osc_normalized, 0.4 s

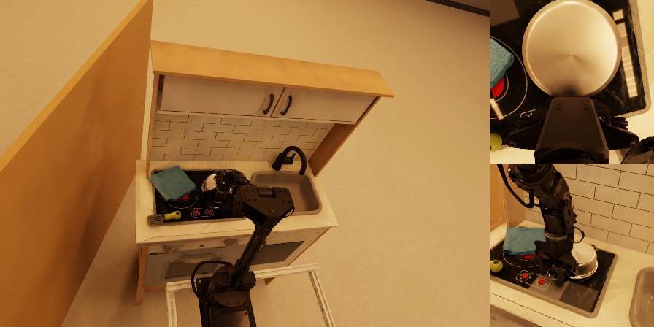R 259 -16 20, 1 -1 -100, -26 -97 0, 36. Camera -206 244 843, 57 -35 -75, -20 -94 29

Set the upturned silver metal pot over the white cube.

[0.022, -0.002, -0.008, 0.002, 0.008, 0.000, -0.78]
